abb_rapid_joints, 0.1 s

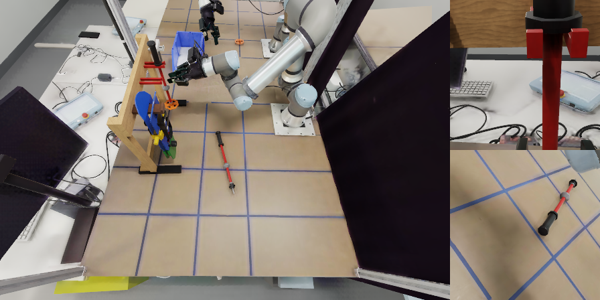R joints 101 -73 90 -103 -36 219, 516 76 306, -18 79 -59, 58 57 58, 87. L joints -71 -104 -120 26 74 6, 694 399 328, 95 5 -30, 5 -100 -1, 36. Camera 453 1085 914, -2 -47 -88, -100 -1 3
T_ROB_R: MoveAbsJ [100.6,-73.4,90.1,-102.8,-36.1,219.3], vmax, fine, tool0;
T_ROB_R: g_MoveTo 87.0;
T_ROB_L: MoveAbsJ [-71.2,-104.3,-119.5,25.7,73.9,5.8], vmax, fine, tool0;
T_ROB_L: g_MoveTo 36.2;

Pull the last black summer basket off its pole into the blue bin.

T_ROB_R: g_MoveTo 87.6;
T_ROB_L: MoveAbsJ [-70.3,-100.3,-122.0,24.1,73.0,6.1], vmax, fine, tool0;
T_ROB_L: g_MoveTo 76.6;
